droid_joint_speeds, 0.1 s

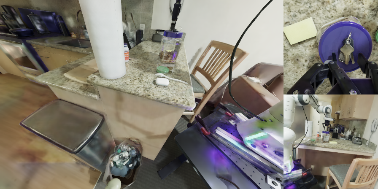R joints 1 8 8 -97 0 104 -35, 594 97 197, -2 1 -100, -68 73 2, 46. Camera 97 571 239, 64 -38 -67, -47 -88 6

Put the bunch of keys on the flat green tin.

[0.00, 0.00, 0.00, 0.14, 0.00, -0.13, 0.00, 0.47]
